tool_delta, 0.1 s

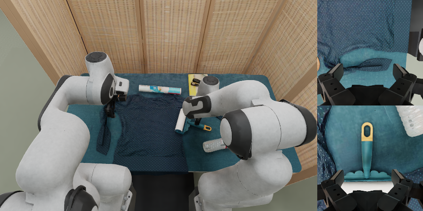R 227 986 557, -1 100 0, -28 -1 -96, 85. L -207 785 493, 0 100 1, -5 1 -100, 85. Camera 1100, 0 84 54, 100 0 0

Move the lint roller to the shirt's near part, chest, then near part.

R499499520
